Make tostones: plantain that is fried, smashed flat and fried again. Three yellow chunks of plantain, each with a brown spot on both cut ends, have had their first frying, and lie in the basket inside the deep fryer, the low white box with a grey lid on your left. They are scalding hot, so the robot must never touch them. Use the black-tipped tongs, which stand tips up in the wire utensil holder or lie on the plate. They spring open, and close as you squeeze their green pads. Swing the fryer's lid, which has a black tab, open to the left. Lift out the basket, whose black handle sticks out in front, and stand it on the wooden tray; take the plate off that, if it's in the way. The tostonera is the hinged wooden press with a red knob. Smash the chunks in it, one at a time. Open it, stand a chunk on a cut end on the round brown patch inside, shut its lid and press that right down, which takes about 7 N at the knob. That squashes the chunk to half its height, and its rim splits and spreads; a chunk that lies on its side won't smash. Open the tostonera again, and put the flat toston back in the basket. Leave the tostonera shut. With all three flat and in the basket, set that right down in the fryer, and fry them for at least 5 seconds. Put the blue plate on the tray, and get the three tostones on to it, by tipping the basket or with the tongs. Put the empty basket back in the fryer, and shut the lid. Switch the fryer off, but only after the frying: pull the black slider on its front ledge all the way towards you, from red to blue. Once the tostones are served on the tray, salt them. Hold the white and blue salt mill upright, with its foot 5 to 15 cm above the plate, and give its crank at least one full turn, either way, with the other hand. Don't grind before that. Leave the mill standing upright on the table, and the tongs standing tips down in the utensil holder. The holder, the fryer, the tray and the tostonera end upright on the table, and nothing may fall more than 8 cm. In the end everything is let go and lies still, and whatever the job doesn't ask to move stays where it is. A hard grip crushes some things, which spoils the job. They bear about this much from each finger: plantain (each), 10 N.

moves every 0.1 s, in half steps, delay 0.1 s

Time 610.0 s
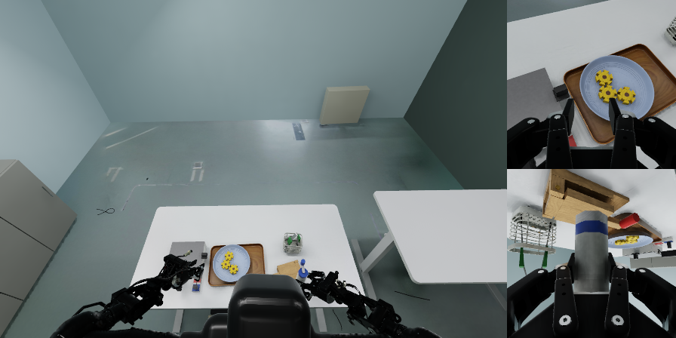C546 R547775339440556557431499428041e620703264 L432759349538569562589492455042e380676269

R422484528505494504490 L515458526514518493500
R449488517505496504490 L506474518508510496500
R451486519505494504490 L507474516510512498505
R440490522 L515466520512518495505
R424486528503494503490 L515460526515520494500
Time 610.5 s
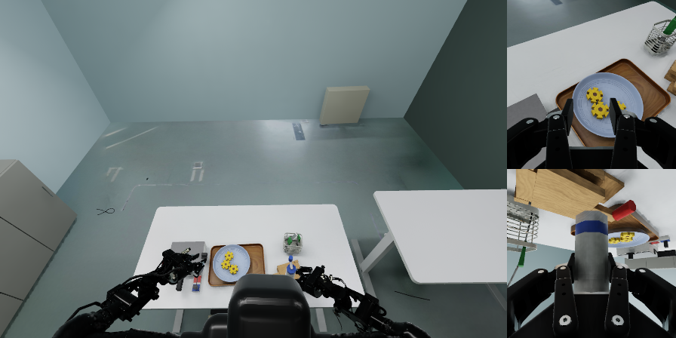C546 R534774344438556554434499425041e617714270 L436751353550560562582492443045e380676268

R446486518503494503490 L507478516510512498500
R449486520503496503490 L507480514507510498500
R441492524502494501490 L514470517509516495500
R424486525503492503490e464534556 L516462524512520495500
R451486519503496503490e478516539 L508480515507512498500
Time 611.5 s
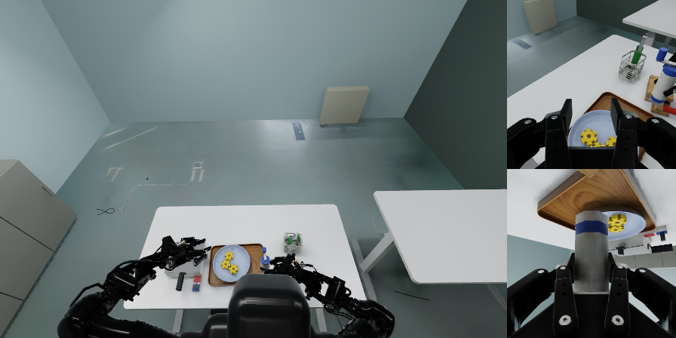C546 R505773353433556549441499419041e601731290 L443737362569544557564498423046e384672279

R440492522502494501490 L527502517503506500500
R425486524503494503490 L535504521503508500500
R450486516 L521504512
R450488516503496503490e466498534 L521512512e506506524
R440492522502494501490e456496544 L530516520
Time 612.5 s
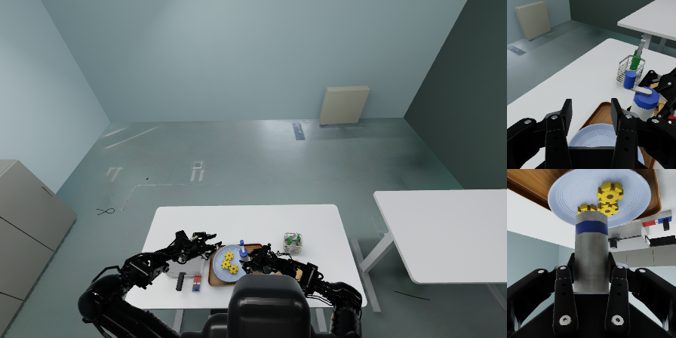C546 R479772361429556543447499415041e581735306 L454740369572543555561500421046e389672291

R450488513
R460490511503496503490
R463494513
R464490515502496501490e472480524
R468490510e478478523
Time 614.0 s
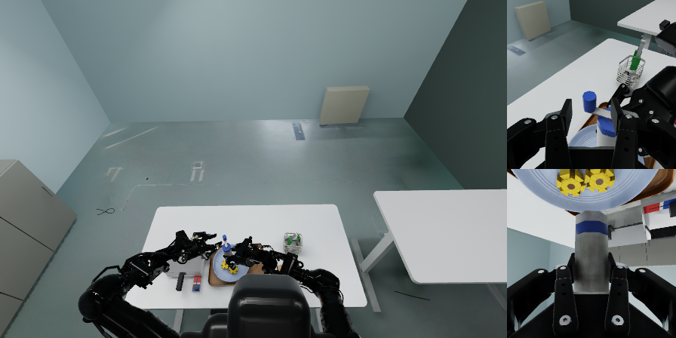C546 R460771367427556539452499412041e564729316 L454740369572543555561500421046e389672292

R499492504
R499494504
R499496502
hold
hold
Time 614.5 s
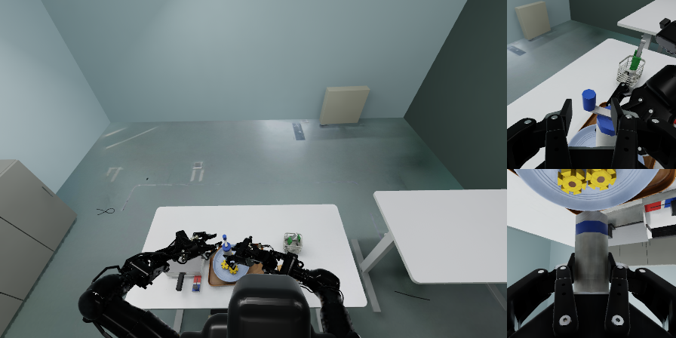C546 R460770367427555540452499412041e564729316 L454740369572543555561500421046e389672292

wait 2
L512510510
L523516519
L528518516
L518510507
L513508506500500500495
L512508510500500500495
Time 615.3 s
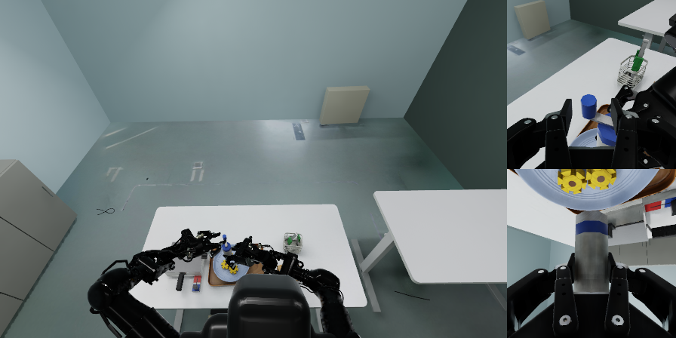C546 R460770367427555540452499412041e564729316 L458743372572543555561500421046e392673297

L515508507
L513506506
L512506507
L511506509
L510506506
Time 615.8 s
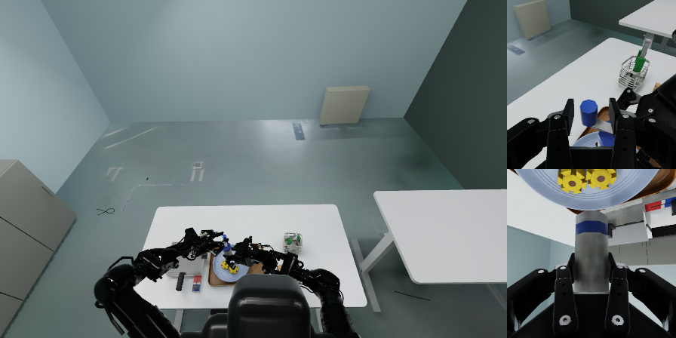C546 R460770367427555540452499412041e564729316 L461745375572543555561499421042e394674300

L506504502501500498469
L503502500501500498469
L500500500500500500481
L503500497500502500491
L503500497500502500491
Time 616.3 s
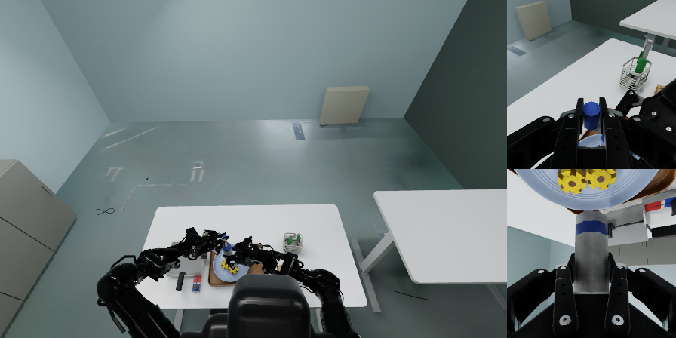C546 R460770367427555540452499412041e564729316 L462745376572542556561500421020e395674301

L503500497500502500491
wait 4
L485500487
L466500475
R503500505 L464502462
R503500505 L474502453
R502498504 L494500448
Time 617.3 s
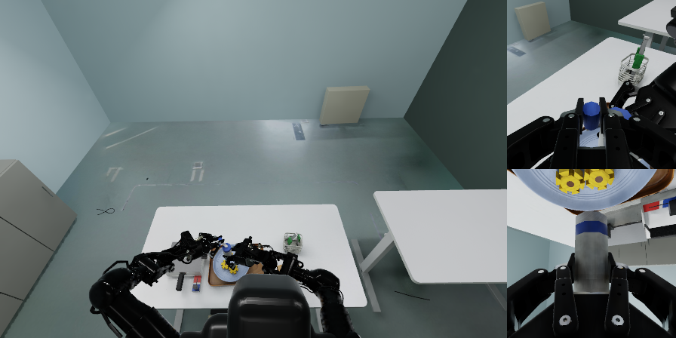C546 R460770367426555539452499412041e564729316 L457745370572542555561500420020e391674297

R499496502 L507500448
R497496500 L522498455
R496496499 L531498463e487504481
R496496499 L539498478e495506496
L545500490
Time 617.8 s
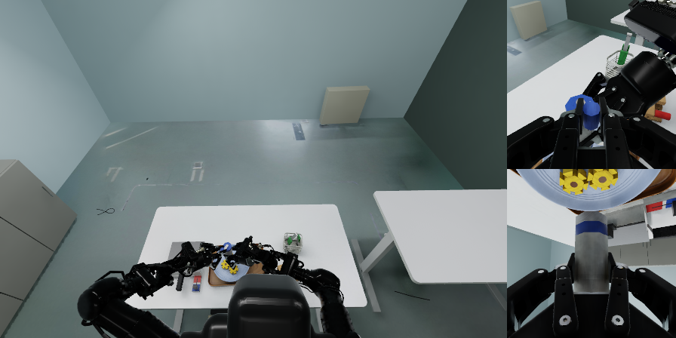C546 R460770367427555540452499413041e564729316 L461745359572542555560500420020e388673292

L546500507
L547500519
L537502534
L528502542
L510502547
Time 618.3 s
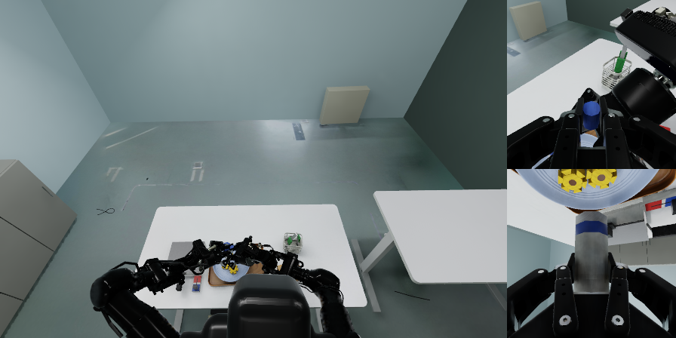C546 R460770367426555540452499412041e564729316 L472745363572542555561499421020e393674299

L499502551
L480502549
L466502544
L449502536
L441502527500494503490
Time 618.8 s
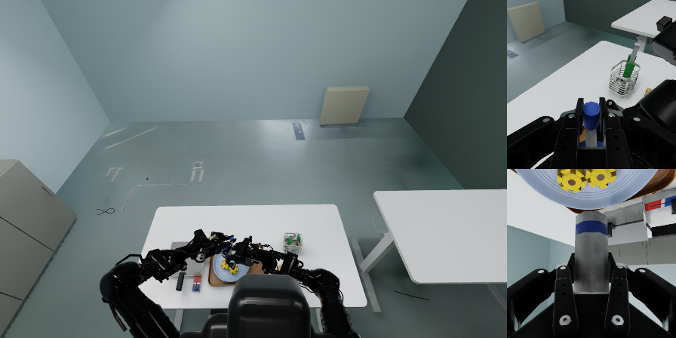C546 R460770367426555540452499412041e564729316 L470745373574542553559499419020e395675303

R505502504 L441504508499494502490
R506504505 L449504496e473508473
R506504508 L459506489
R508504509 L475506492
R508502509 L485504490
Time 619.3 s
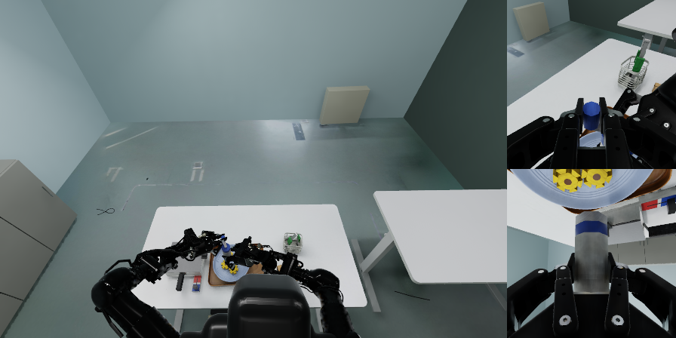C546 R459770366426555539453499412041e564729316 L460745374572542555560500420020e391676298

R506502508 L486504486
R505500507 L489504483
R503500505 L490502484
R503498505 L493502484
R502498504 L493502484
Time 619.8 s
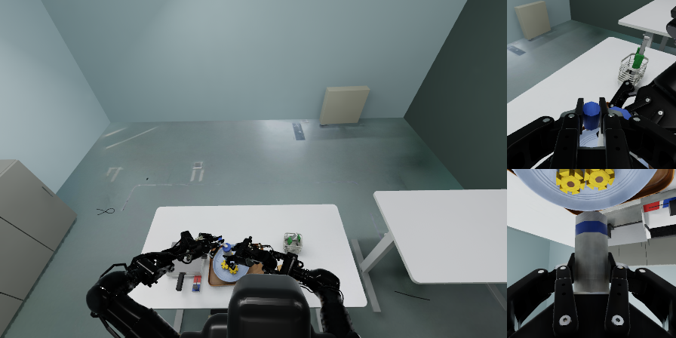C546 R460770367426555539452499412041e564729316 L457745371572542555561500421020e389676296

L493502486
L496500492500500500526
L498500496500500500526
L496500502500498500518
L493498505
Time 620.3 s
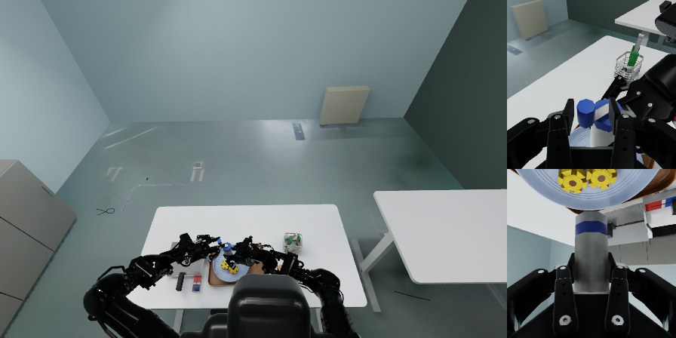C546 R460770367427555540452499412041e564729316 L457746368573543554560499420043e389676294

L493498505
L492498506
L495498506
L496500505
hold
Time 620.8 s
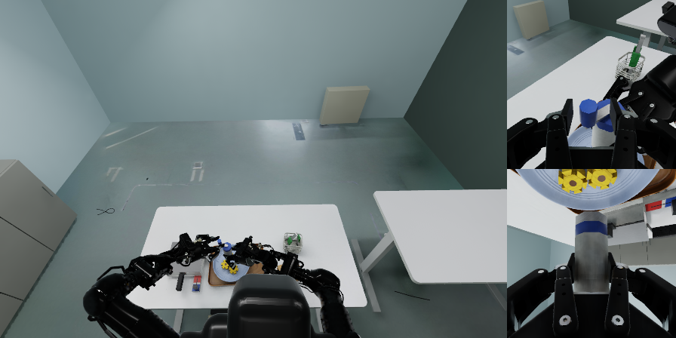C546 R460770367427555540452499412041e564729316 L456745369572542555561499420044e388676293

hold
hold
L477488484
L457474467
L454470467
L453472471501490498500
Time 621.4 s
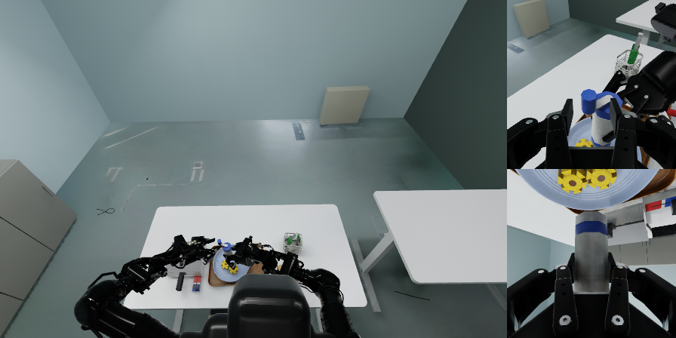C546 R460770367426555540452499412041e565729316 L451743365572543554561499420044e385675287

L450476469501484498500
R529502490e531492500 L458480475501480498500
R557502482500504500490e560494490 L466486485501480498500
R577506483501508498490 L473490485501480498500
R549508489 L485494490501488498500
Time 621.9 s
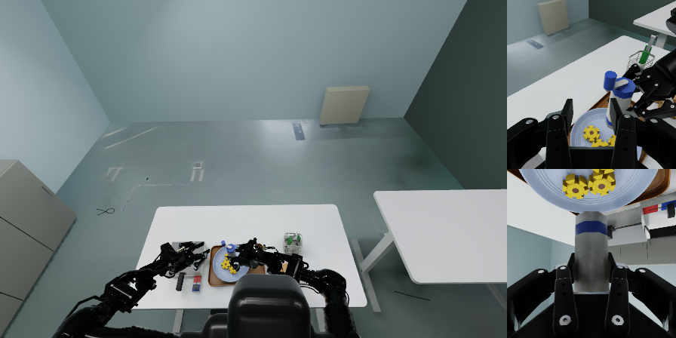C546 R467770365427554541451499413041e571728315 L440739359563543565572500430044e380677270

R550508487498504499490 L488494490501488498500
R562504482500506500490 L479496488500482500500
R576506480500508500490 L476494485500480500500
R549506489 L485492493503488500500
R547504490498504499490 L497494497
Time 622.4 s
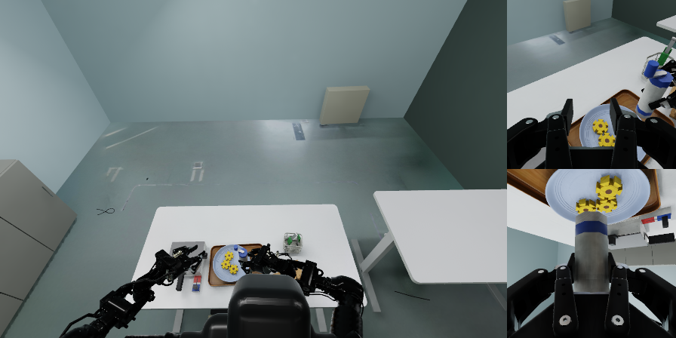C546 R481771360429555544447500415041e585728309 L435739356553543573581500441044e378681260

R561500483500506500490 L503496500
R575504482500508500490
R549506489
R549506489498506499490
R562502482500506500490
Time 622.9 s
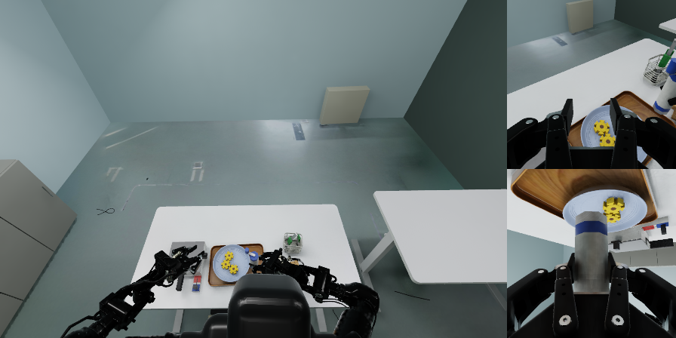C546 R493771356431555547444500417041e595726302 L435738356552543574582500442044e378681258

R576506480500508500490
R550504487
R550506487498504499490e533472476
R561502483500506500490e541464467
R578508479500508497490
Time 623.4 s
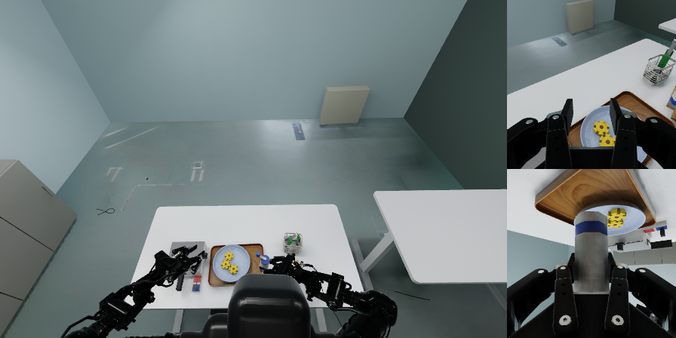C546 R507771352432554550440499420041e605721294 L435738356553542574581500442044e378681258

R550506484
R550508484498504499490
R561504480500504500490
R578508479498508499490
R551506485498506499490
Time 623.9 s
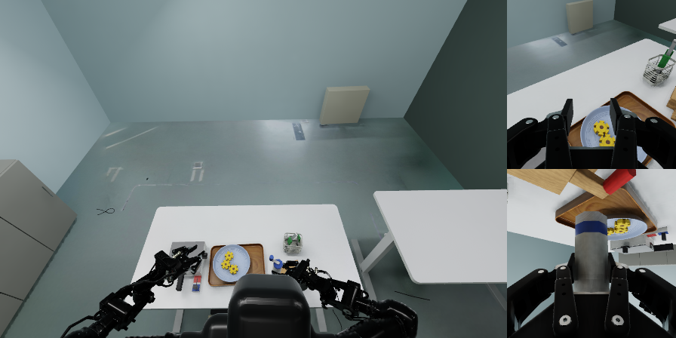C546 R521772348434554553437499422041e614713285 L435738356553542574581500442044e378681258

R550506484500504497490
R559502479500504500490
R576508478497508497490
R550510484497506497490
R550508484498506499490
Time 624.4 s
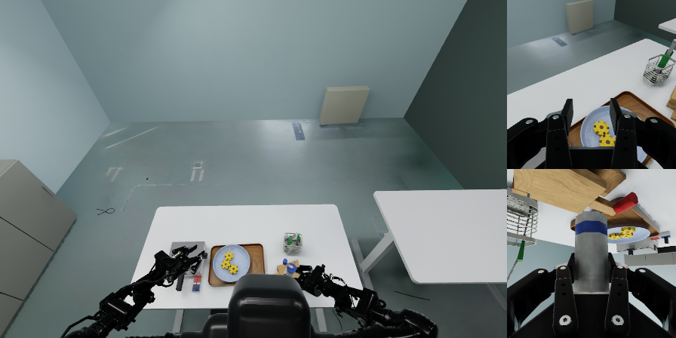C546 R535772344437554555434499425041e619704276 L435738356553542574581500442044e378681258

R562504479
R577510476498508496490
R551508485498506496490
R551508483498504499490
R562504479500506500490
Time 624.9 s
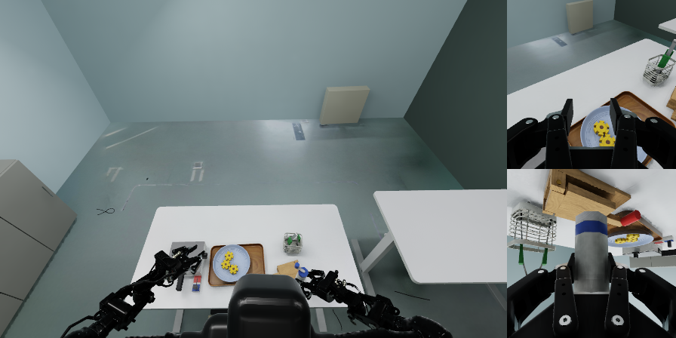C546 R548773339439554558431499427041e620695270 L435738356553542574581500442044e378681258

R579510475497508497490
R550506484497506497490
R551514485498506496490
R558518481500506500490
R561522480498506499490
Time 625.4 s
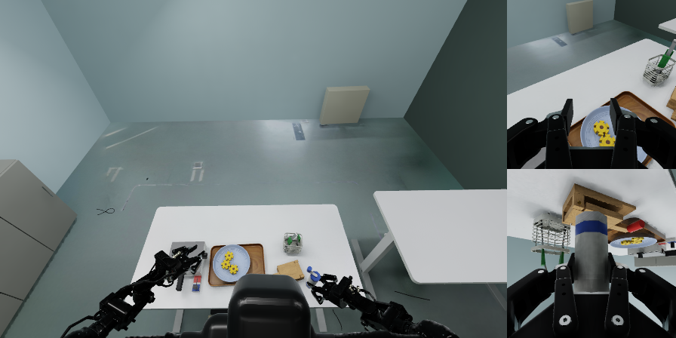C546 R562774335441554560428500430041e620689267 L435738356553542574581500442044e378681258

R538544485
R522560492
R509562492
R503550497
R500542497
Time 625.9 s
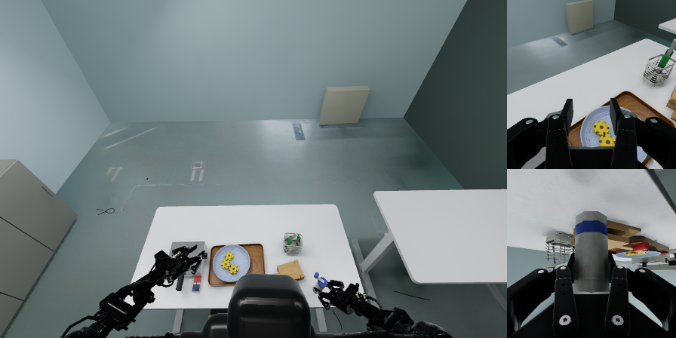C546 R569786333443555561427500432041e620695267 L435738356553542574581500442044e378681258

R500534497
R500528497
R500516497
R498514499
R501516498
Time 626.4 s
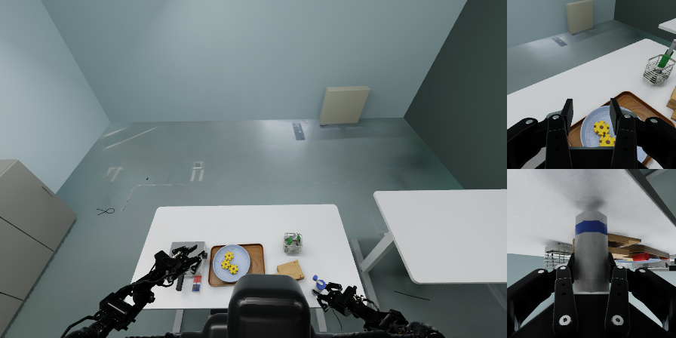C546 R569792333443554561427500432041e620702268 L435738356553542574581500442044e378681258

R501516498e497518487
R501516498e499518486
R502518494
R501516496
R500506500500502500531
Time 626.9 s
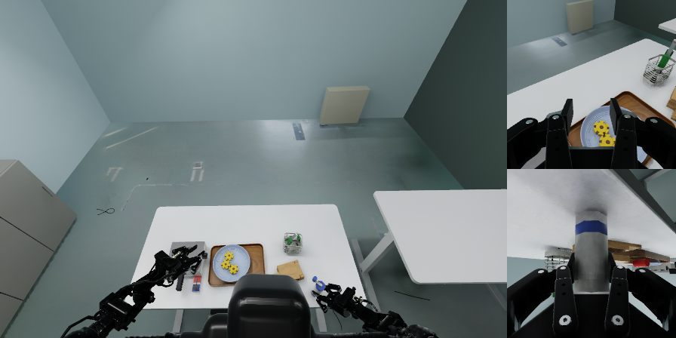C546 R569796333443555561427500432041e619706267 L435738356553542574581500442044e378681258

R500502500500502500531
R500502497498502499524
R503502497498500499506
R503502497
R504502498
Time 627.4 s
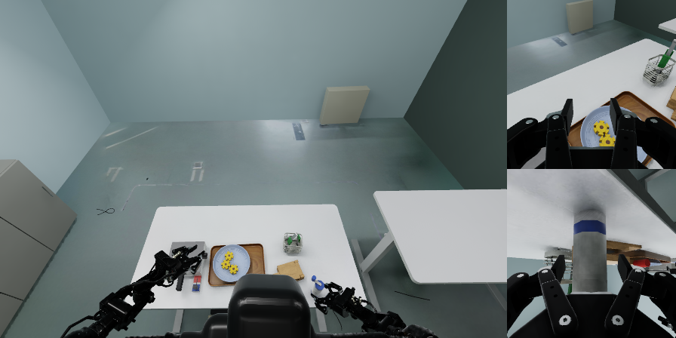C546 R569796333443555561427500432071e619706267 L435738356553542574581500442044e378681258

hold
hold
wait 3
R521482478
R542462457
R557456451
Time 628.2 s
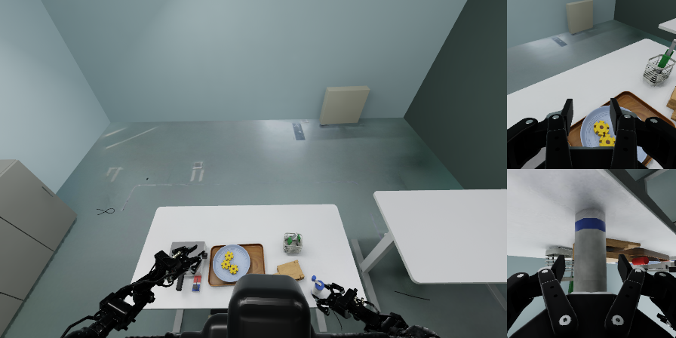C546 R571794330443554562426499432071e620703266 L435738356553542574581500442044e378681258

R560456453
R567456467
R570456475
R546474489
R523496482
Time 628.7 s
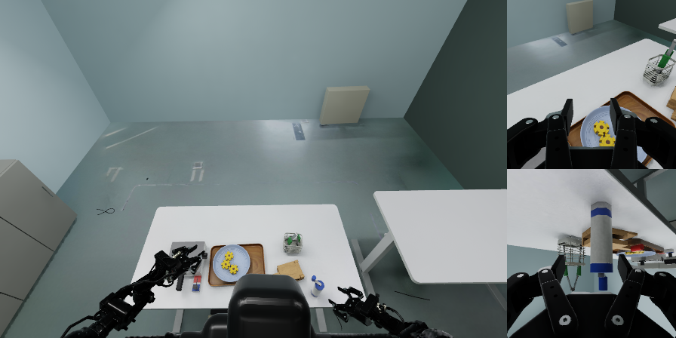C546 R585782323443554562427500432071e620690263 L435738356553542574581500442044e378681258

R507504488
hold
hold
hold
hold
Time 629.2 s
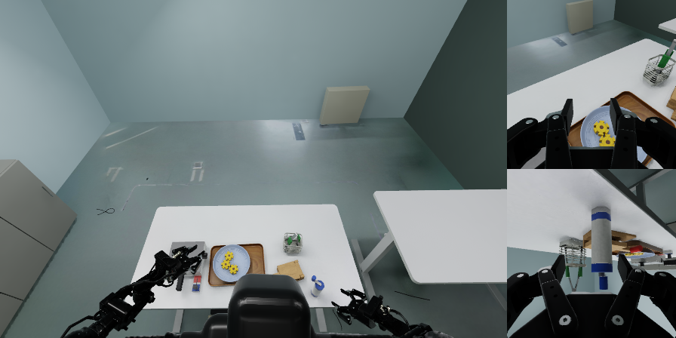C546 R587782321443555561426500432071e620689261 L435738356553542574581500442044e378681258

hold
hold
hold
hold
hold
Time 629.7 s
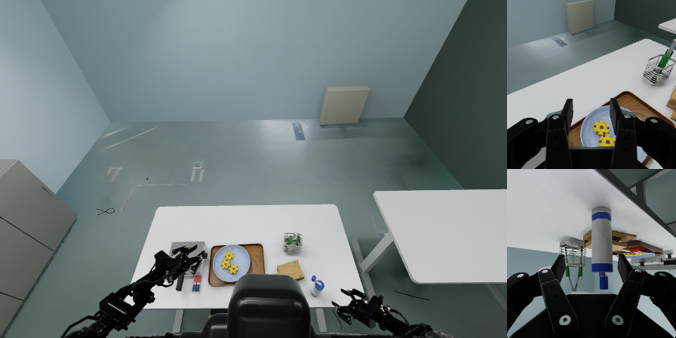C546 R587782321443555561426500432071e620689261 L435738356553542574581500442044e378681258

hold
hold
hold
hold
hold
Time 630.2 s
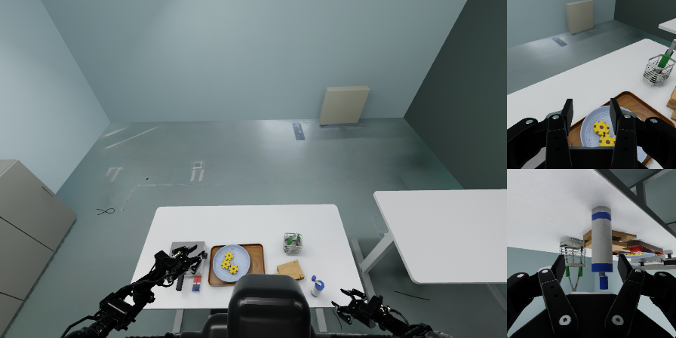C546 R587782321443555561426500432071e620689261 L435738356553542574581500442044e378681258

done
